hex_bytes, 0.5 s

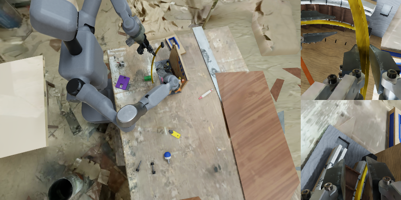R 109 956 544, -7 65 76, 61 -58 55, 26. L 38 875 594, 49 87 -5, -38 26 89, 13. Camera 1088, 1 96 26, 100 -1 0

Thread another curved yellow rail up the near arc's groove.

75885387488C8097E7B385C29DF7347AE60892EFFF
